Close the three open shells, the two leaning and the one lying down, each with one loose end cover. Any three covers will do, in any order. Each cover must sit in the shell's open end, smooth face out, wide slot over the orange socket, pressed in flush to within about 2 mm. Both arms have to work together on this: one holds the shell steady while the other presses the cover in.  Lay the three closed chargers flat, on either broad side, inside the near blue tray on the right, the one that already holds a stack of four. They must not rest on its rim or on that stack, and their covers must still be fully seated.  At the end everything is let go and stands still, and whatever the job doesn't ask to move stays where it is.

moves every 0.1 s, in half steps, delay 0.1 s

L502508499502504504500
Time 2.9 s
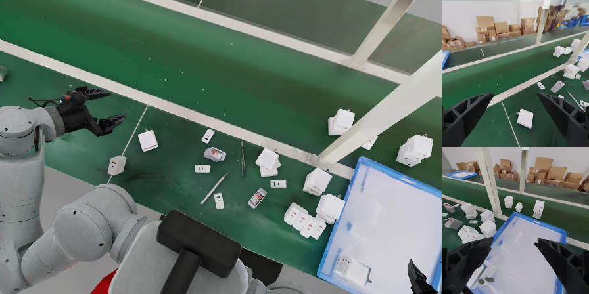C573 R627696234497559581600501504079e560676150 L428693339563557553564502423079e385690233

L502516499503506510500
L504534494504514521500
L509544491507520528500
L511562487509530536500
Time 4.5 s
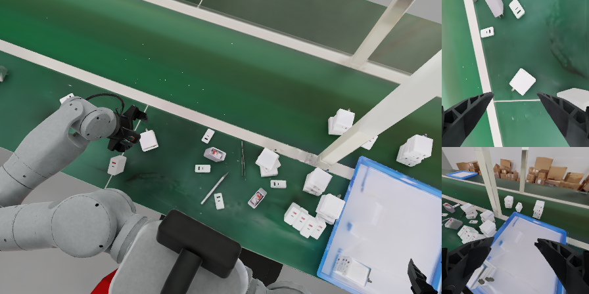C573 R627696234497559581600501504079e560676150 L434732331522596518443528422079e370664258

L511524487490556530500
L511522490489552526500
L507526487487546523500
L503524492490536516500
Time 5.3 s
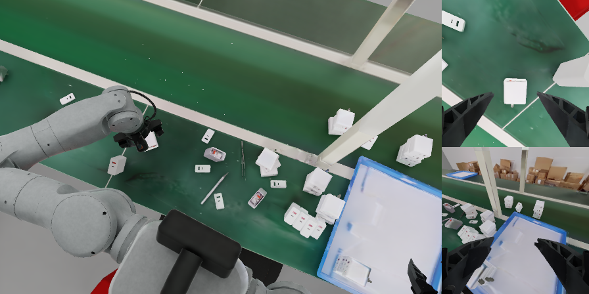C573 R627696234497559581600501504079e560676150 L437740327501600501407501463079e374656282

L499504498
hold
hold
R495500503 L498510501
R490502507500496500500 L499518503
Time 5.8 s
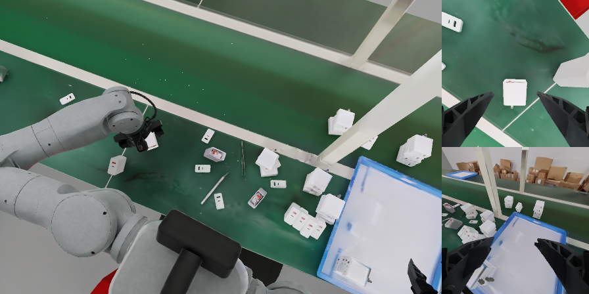C573 R627696234497559581600501504079e560676150 L437741327501600500407501464079e374656283

R479504515501492502500 L496530502498502501500
R471504522501488502500 L496538502
R459504530503484501500e502484495 L497540499
R452504534504482503500e501482493 L498536496
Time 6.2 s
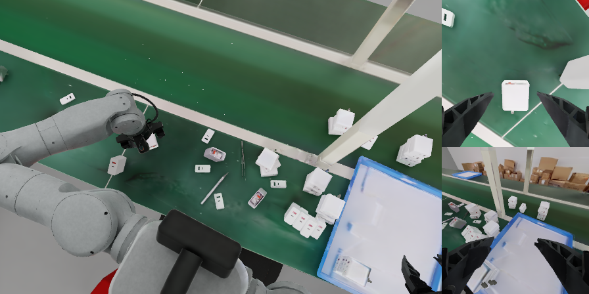C573 R622696238492558581600501510079e560676150 L437747328501600500406501465079e375656285

R440514537502478504500 L496528497
R433512545505476504500 L496522497
R425510552507474505500 L497512499501500502460
R425510554509472504500 L499504498501500502460
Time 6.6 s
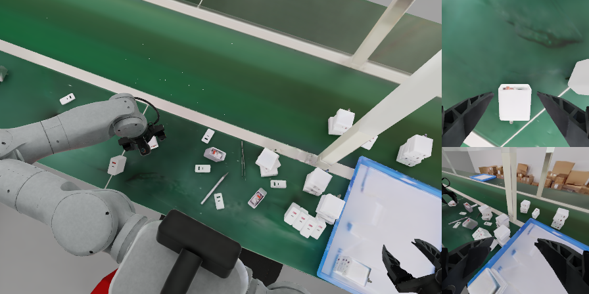C573 R611698246478555580597503525079e561674150 L437752328500600500406500465072e376655287

R423510555511472503500e513490504 L500500500500500500460e498510496
R423510555511474503500e518486504 L500500500500500500460e498510496
R422514549509474504500 L502492499500500500460
R423512551512474505500 L500484500500500500460
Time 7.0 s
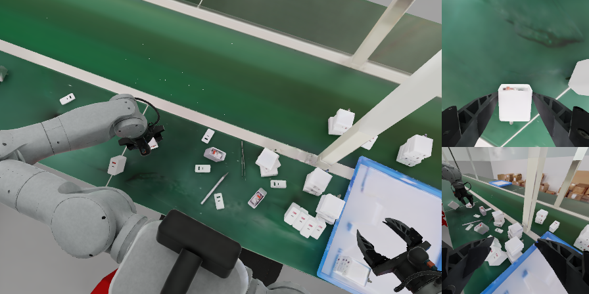C573 R596700257462548579591503542079e564674152 L437752328500600500406500465055e376656287

R422510554516474505500 L504462494498500496490
R422510554516476505500 L507446492496500493490
R422510554516478505500 L522432482490496480490
R422508554516476505500 L532424470484494472490
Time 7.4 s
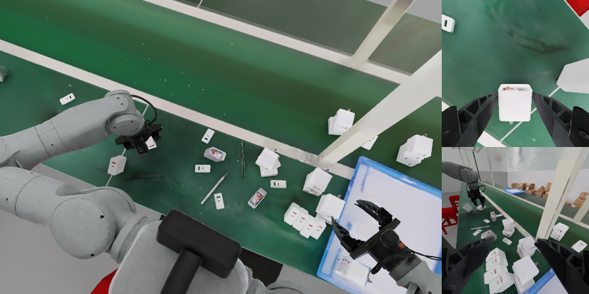C573 R581702267447538576582500557079e569675155 L438744325504600496406502465055e374658282

R421508552519478506500e539494527 L544426455475494461490
R423508551519478506500 L557432444469492453490
R422512549520480508500 L564440440465490449490
R424510553522480507500 L572444438462490448490e494496479
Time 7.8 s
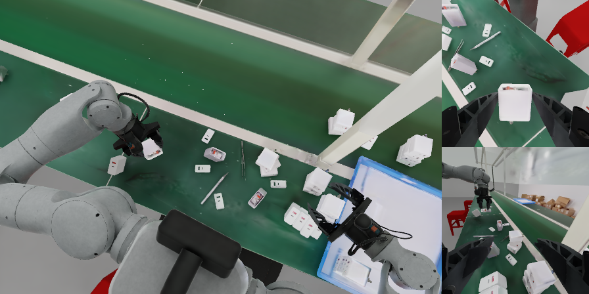C573 R565704278435526572573494568079e576674161 L448730314533592477412520457055e372663273

R425510550520482508500 L583448442458490449490e497484504
R427510551520484508500 L588450444455492451490
R430510547519486506500 L601452451454494454490
R434508547518486504500 L610456457453494457490
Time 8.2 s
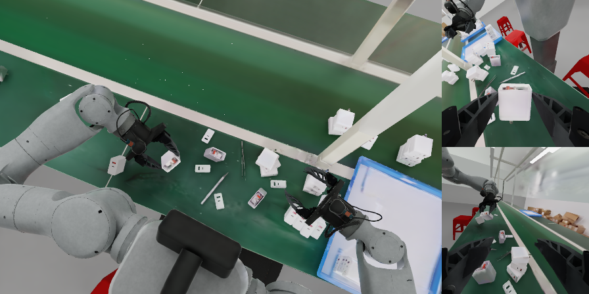C573 R550706288426511566565487575079e585674171 L466718302565563456426536443055e372660274

R443502543515490503500 L619460468456498462490
R451496541516492505500 L619464477457498468490
R463496533512496505500e476564528 L622472492460500475490
R469498527509496504500 L622480500464502482490
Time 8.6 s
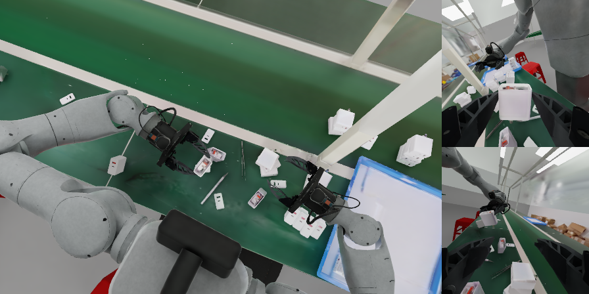C573 R539707296422503562560481577079e584684179 L491707298579526445439535429055e382653295

R480498517 L619488513469504489490
R489500513 L617490521475504490490e642486602
R496500506 L600492528483504493490e622494570
L581498526487504497490
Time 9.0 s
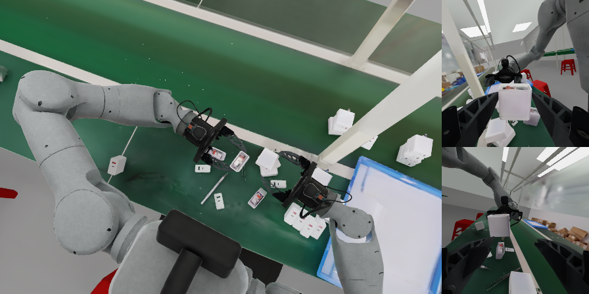C573 R535707299420500561559479578079e582691182 L517703300580504440441525423055e406648319

L552500523493502499490
L533500517498502501490
L513500511
L501500506
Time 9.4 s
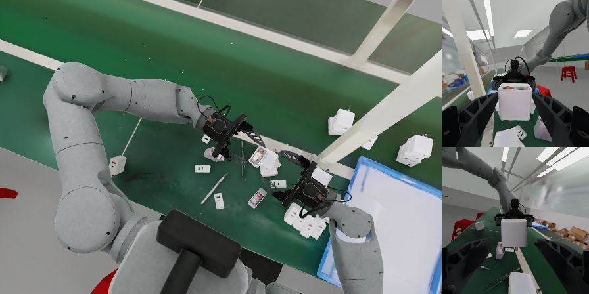C573 R535707299420500561559479578079e582691182 L528702303579499439440521422055e419650325

L495502507
L495502507
L494502505
L494502505
L496502505
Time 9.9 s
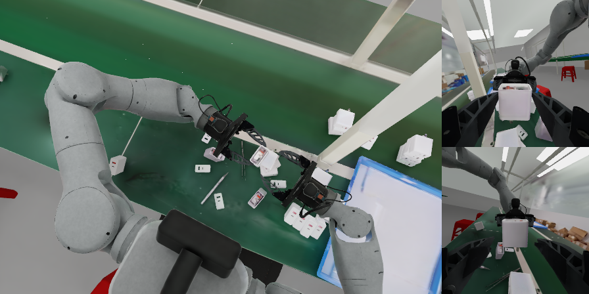C573 R535707299421500561559479578079e582691182 L528702304579500439440521422055e420650325

L497500504
hold
hold
hold
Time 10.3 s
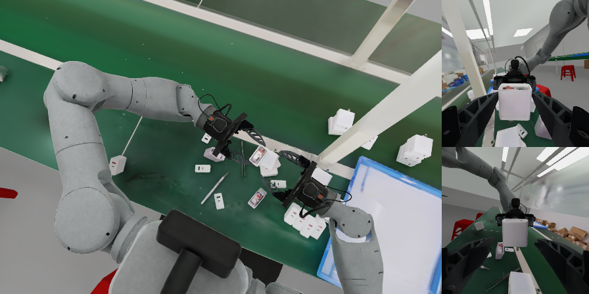C573 R535707299421500561559479578079e582691182 L527702304579500439440521423055e420649325

hold
R490498507501504497500
R480496513501508497500
R465492516
R463496519503502501500
R467494524
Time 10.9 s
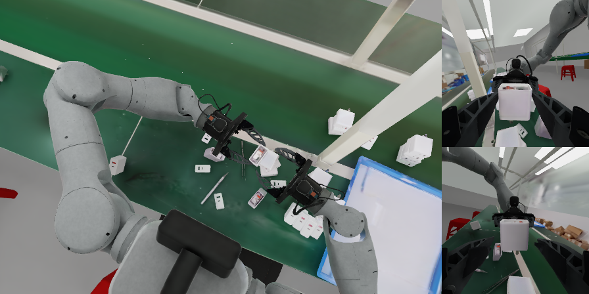C573 R532707302423501564562478575079e581692182 L527702304579500439440521423055e420649325

R470494520
R479494515500498500460
R484494508500498500460
R493496504502500499460
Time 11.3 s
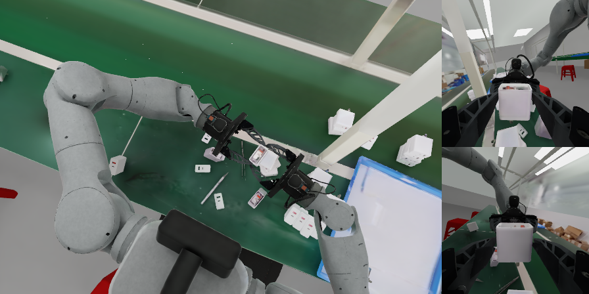C573 R527707306423501564563478575061e579696185 L527702304579500439440521423055e420649325

R496496502503500501460 Le508492503
R496496500503500501460 Le508492503
R497496499501500502460
R497496499 L501500497497500499518
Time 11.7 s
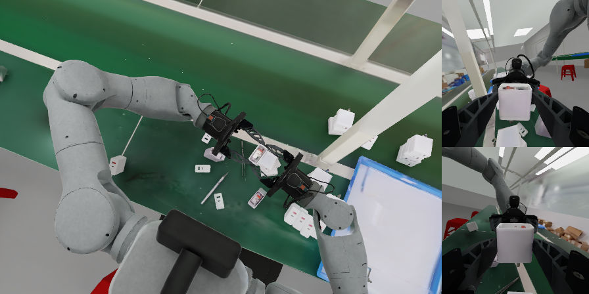C573 R527707306423501564563478575056e579697186 L527702304579501439440521423055e420648325

R497494499 L501500497497500499518
R497494499 L501500497500500500515
hold
hold
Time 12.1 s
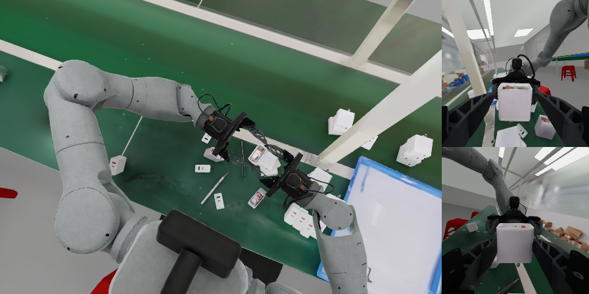C573 R526706306423500564563478575056e579697186 L527702304579500439440521423071e420648325

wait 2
L495502503
L490500507
L479500515
L470500524
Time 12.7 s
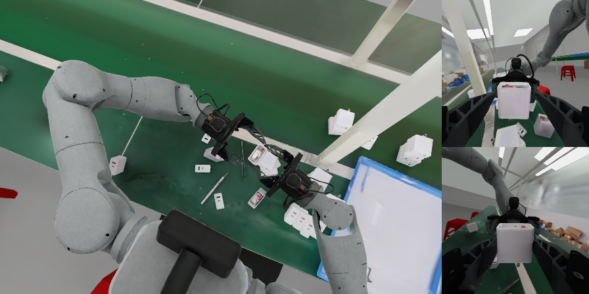C573 R526706306423500564563478575056e579697186 L526702305579500439440521423071e419648325

L457514522509500504500
L450528517515500508500
R502502499496500493490 L445546501527500513500
R502502499492498488490 L443560489537502519500
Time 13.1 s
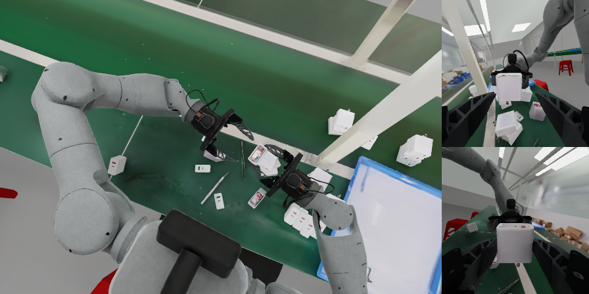C573 R526707306423502564562478575056e580695186 L515709308578512439438526426071e412646322

R504500498482496478490 L441570476545506526500
R505500497476496470490 L443578468553508529500
R504494495475496465490e530470518 L448574468556510530500
R504496495475496465490e526478529 L451566471554514531500
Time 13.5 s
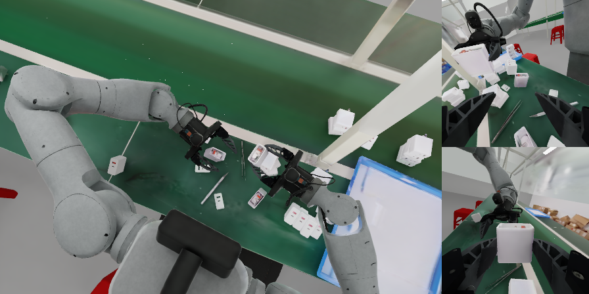C573 R527708305424523561558481579056e584691188 L504724303570546445429535439071e404642317

R504492498483496475490 L455558478552518532500
R503492501491496482490 L458552483551520534500e491484491
R503498501495498491490 L461544493550522537500e513478504
L465534498548524536500
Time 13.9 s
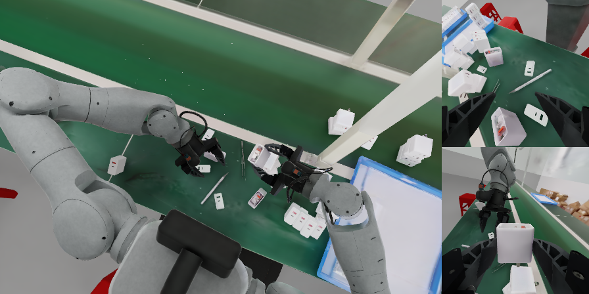C573 R528707305428542556553481583056e588688192 L494738301547580462413534463071e402637315

L470528507547528539500
L471524510545528540500
L479524515538526534500
L483528515530522532500
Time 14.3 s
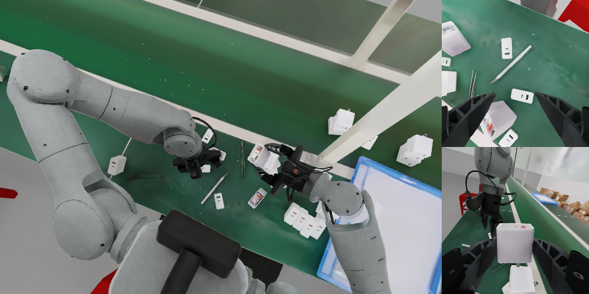C573 R528707305428542555553481583056e588688192 L487745303517598486402516488071e415630320

L489528513522516525500
L494526510515512517500
L496522505506506508500
L500518500
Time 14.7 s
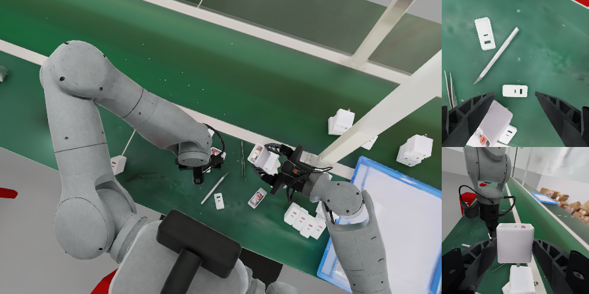C573 R528707305428542555553481583056e588688192 L485750305501600500400501499071e431628324

L503510501
L501504502
hold
hold
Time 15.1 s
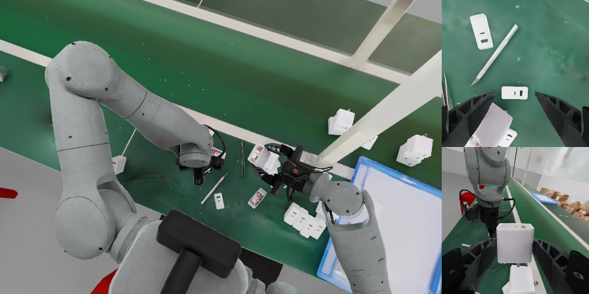C573 R528707305428542555553481583056e588688192 L485752305500600500400500500071e432629324

hold
L501502502
L501506502500502500500
L500508500
L500506500
L498506501
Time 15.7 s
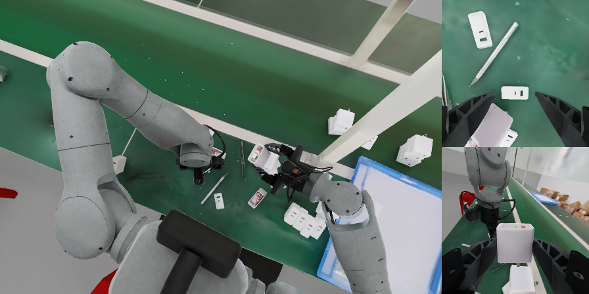C573 R528707305428542555553481583056e588688192 L485752306500600500400500500071e433630325

L500506500
L499506498
L500506500
L500506500
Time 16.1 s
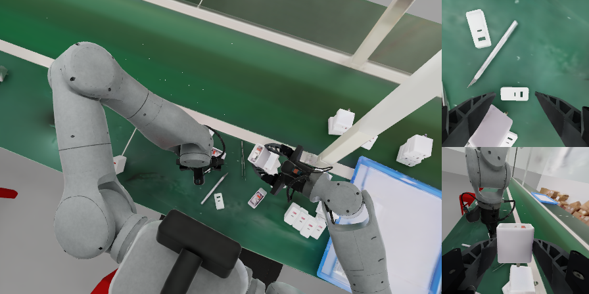C573 R528707305428542555553481583056e588688192 L485754306500600500400500500071e433630325

L500506500
L500506500
L500506500
L500506500
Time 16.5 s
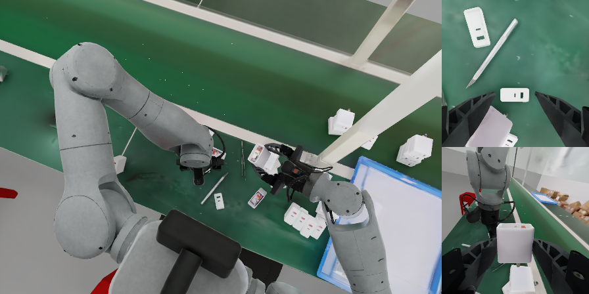C573 R528707305428542555553481583056e588688192 L485755306500600500400500501071e434631325

L500506500
L500504500
L500504500
L500506500
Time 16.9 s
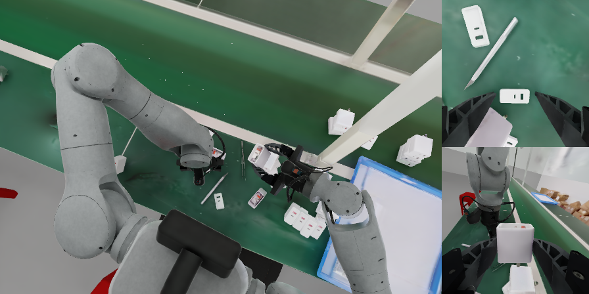C573 R528707305428542555553481583056e588688192 L485755306500600499400500501071e434631325

L500506500e513496500
L500500500
hold
L500498500
